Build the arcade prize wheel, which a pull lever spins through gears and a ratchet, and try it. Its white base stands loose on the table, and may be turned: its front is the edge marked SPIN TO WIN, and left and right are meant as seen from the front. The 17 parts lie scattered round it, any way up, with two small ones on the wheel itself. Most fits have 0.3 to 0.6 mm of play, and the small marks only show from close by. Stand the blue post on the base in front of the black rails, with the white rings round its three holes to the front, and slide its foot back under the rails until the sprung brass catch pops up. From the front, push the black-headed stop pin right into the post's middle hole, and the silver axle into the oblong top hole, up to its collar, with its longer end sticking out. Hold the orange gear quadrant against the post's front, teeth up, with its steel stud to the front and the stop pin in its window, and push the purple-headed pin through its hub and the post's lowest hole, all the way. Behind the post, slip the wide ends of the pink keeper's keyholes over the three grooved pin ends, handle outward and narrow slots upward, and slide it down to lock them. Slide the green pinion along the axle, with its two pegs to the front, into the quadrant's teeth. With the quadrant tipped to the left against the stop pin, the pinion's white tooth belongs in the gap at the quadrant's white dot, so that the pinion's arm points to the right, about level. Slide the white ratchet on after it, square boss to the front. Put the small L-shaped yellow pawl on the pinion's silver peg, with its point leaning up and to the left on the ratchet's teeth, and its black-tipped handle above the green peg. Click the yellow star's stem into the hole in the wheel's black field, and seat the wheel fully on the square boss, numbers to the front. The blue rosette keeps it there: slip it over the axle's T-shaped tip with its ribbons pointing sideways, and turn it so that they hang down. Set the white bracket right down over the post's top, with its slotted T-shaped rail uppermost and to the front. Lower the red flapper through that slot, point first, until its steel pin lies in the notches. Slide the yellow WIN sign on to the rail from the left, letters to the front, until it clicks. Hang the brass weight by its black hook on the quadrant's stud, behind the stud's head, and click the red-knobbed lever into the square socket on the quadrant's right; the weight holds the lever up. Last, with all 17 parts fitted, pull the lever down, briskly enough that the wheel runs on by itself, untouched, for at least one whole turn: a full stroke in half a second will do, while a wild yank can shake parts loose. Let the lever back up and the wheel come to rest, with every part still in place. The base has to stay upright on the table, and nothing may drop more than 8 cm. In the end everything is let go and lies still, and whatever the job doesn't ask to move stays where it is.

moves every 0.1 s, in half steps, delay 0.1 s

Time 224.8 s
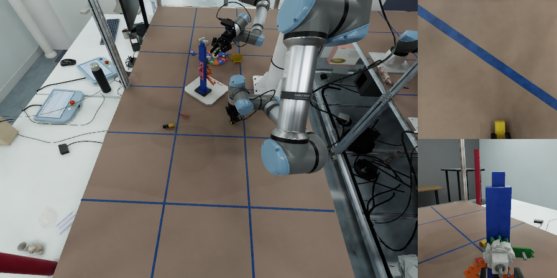C555 R510686543438528426424501564032 L539747460502600501553500416015

R540454417533474511500 L500480500
R544468401539468512500 L500464500
R550502380548460513500 L500446496
R554532366554452514500 L497432492
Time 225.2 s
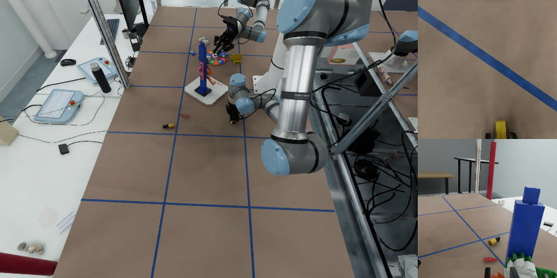C555 R515681534444535425418490556024 L539745460502600501553500415023

R553560358558448514500 L495436470
R553580354558444512500 L493446450
R551598354557442510500 L488460407
R549608354555442508500 L486474371
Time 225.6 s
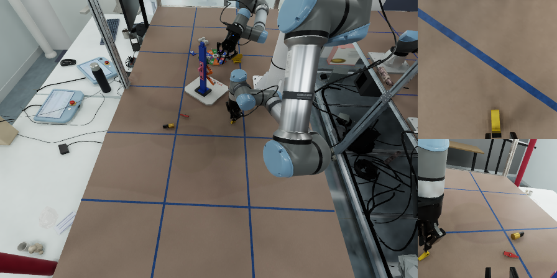C555 R521687517458549424409475534024 L539738457502600501553500415023

R547616356551442507500 L483482337
R545620358549440505500 L480486313502498498500
R546622360545440503500 L482490313
R546624360542440502500 L483490319502496500500
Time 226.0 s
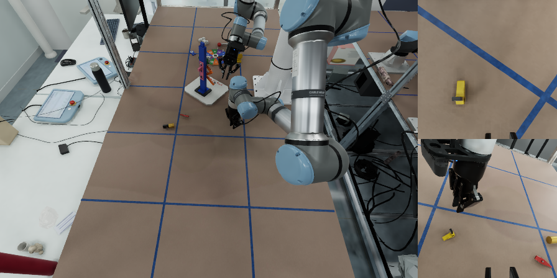C555 R527701500474565428406467505024 L537735440503600502554500416023

R544622363538440500500 L485494339
R544622365536440498500 L487494359
R541612373532444497500 L490496390500496502500
R540604381528448495500 L493498416
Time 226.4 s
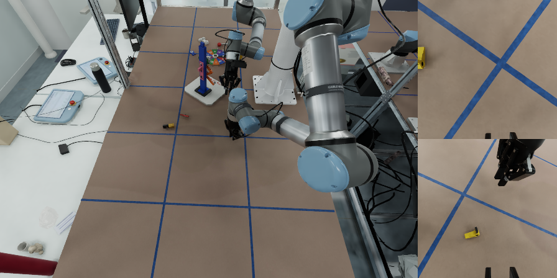C555 R532716483491576436408469476024 L535734421503600502555500416023

R534588400521454494500 L496498444
R531576412517460492500 L496500464
R525558433514470495500 L498500478
R519542450510478495500 L499500488
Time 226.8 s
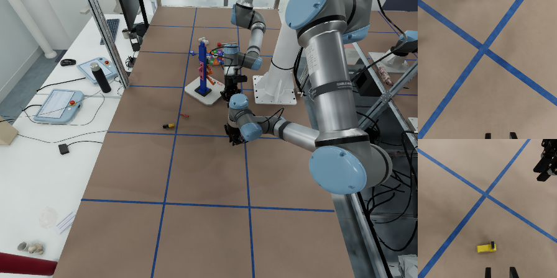C555 R536728471505583444414474455024 L534734413502600502555501417023

R511526467506486497500 L499500492
R508516479504492498500 L499502494
R505508487 L499502494
R503502492
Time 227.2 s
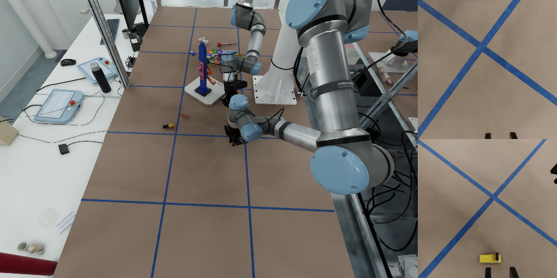C555 R538732466510584447417477448024 L534734412502600502556501417023

R504500496
R504498496
hold
hold
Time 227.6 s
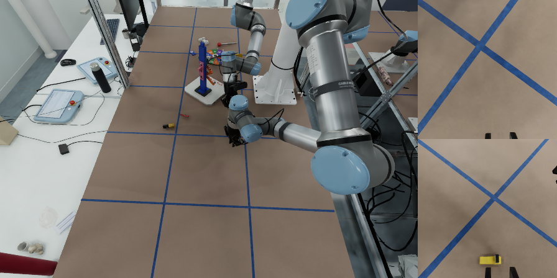C555 R538732466510584447418478448024 L534734412502600502556501417023

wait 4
R499512494
R503524488
R504532481
R504536477
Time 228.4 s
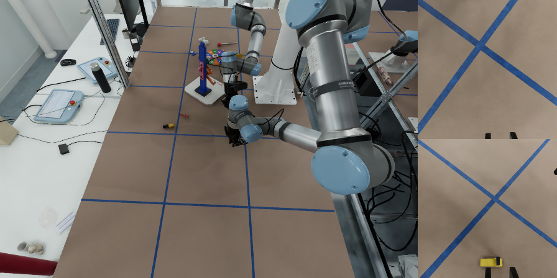C555 R538733465511584447418478448024 L534734412502600502556501417023

R504538477
R504538477
R502534480
R502530482
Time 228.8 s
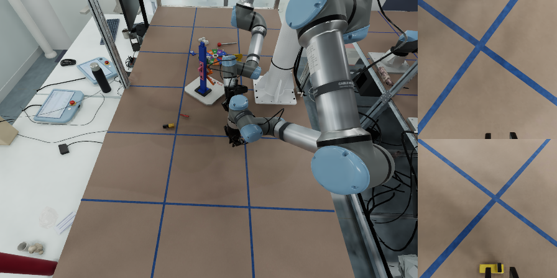C555 R539738462511584447418478448024 L534734412502600502556501417023

R502524484
R503520486
R501514490
R499508494
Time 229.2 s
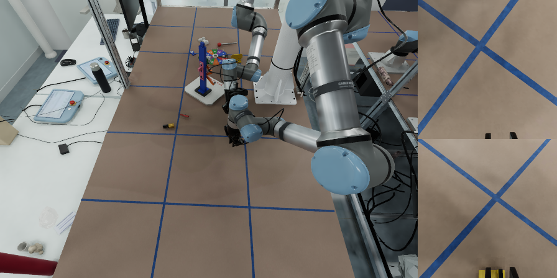C555 R539741460511584447418478448024 L534734412502600502556501417023

R500504496500500498476
R498502498500500498476
R498500500500500498476
hold
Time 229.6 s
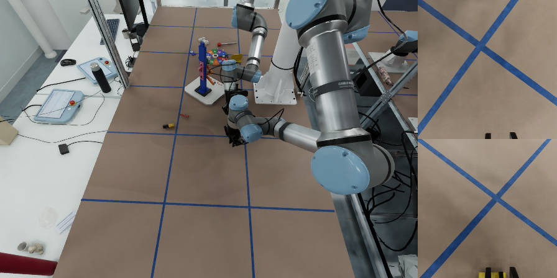C555 R540742460511584447418478447019 L534734412502600502556501417023

R496500500500500500486
R496498500
hold
hold
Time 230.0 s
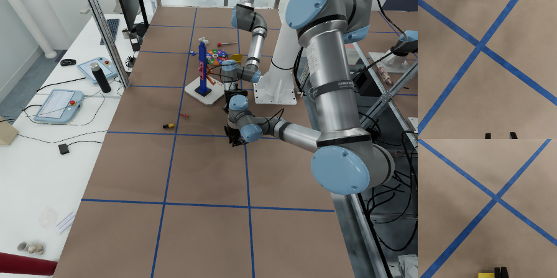C555 R540742460511584447418478447004 L534734412502600502556501417023

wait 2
R500480500
R500462500
R501440506
R501426514500502498496
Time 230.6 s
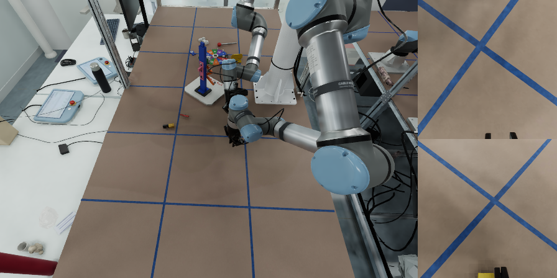C555 R539739459511584447418478447004 L534734412502600502556501417023

R502422540497508492496
R503422566494514485496
R501426606490524477496
R503430640487530469496
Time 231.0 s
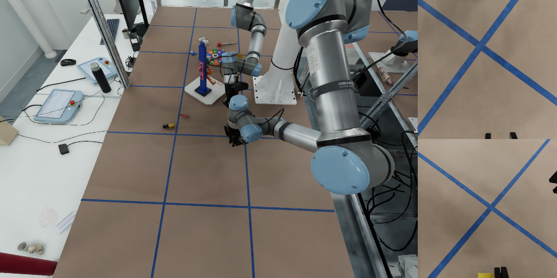C555 R539730463512583446416479450004 L534734412502600502556501417023

R501432665486534465496
R503434679484536461496
R502434687486536459496
R502434691486536459496
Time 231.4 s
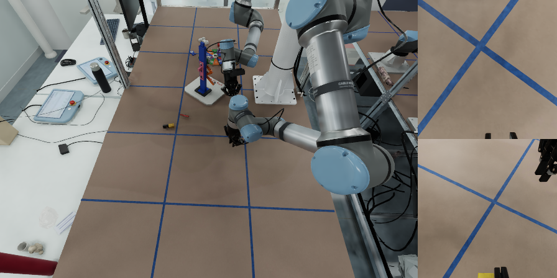C555 R539721480515578439408489463004 L534734412502600502556501417023

R502432693486534459496
R502432693488534459496
R500432693488534459496
R498432691490534459496
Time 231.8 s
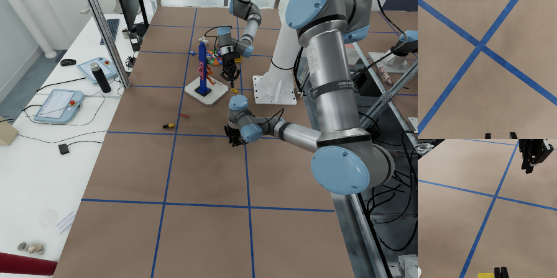C555 R539713503518571432403503477004 L534734412502600502556501417023

R492432688489534457496
R487432684491534455496
R474432676491536453496
R466434671493538450496
